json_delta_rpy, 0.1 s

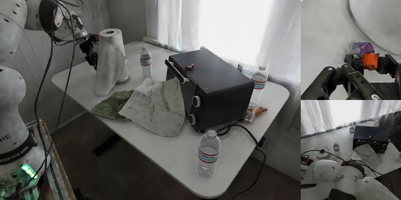R 472 509 56, 15 -42 -90, -59 -76 26, 57. Camera 144 -592 626, 42 67 -61, 82 -57 -6

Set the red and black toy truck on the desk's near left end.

{"arm": {"position": {"x": -0.8, "y": 2.3, "z": 4.4}, "grip": 0.19}}
